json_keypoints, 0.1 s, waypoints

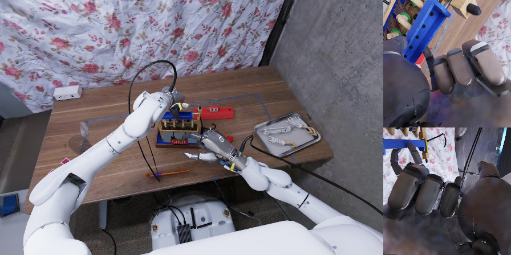R 377 -1 259, 27 88 -38, -82 0 -58, 36, tips -47 -133 237, -47 -181 242, -20 -140 138, -1 -141 133, 16 -150 128. L 572 8 210, 8 25 -96, 98 -20 3, 27, tips -85 143 213, -84 185 218, -43 153 124, -25 150 119, -9 162 112. Camera 41 38 878, 56 -10 -83, -18 -98 0
{"right": {"points": [344.4, -107.2, 304.9, 399.7, -1.3, 275.1, 354.2, -1.3, 242.8], "thumb": [-47.2, -132.8, 237.3], "index": [-47.4, -180.6, 241.8], "middle": [-19.6, -139.8, 138.1], "ring": [-0.9, -141.5, 132.6], "little": [15.9, -149.6, 128.3]}, "left": {"points": [562.5, -22.1, 325.3, 595.1, 3.7, 210.3, 548.8, 13.0, 208.9], "thumb": [-84.5, 143.1, 212.5], "index": [-84.3, 184.7, 217.6], "middle": [-43.0, 152.8, 124.5], "ring": [-25.1, 150.2, 118.7], "little": [-8.7, 161.9, 111.6]}}

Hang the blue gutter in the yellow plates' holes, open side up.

{"right": {"points": [344.3, -107.4, 304.1, 399.4, -1.2, 274.9, 354.5, -0.9, 243.1], "thumb": [-47.7, -131.8, 237.5], "index": [-47.5, -180.8, 241.9], "middle": [-19.6, -139.9, 138.0], "ring": [-0.8, -141.4, 132.8]}, "left": {"points": [558.9, -30.9, 325.5, 577.9, -3.2, 209.8, 558.4, 0.9, 209.3]}}
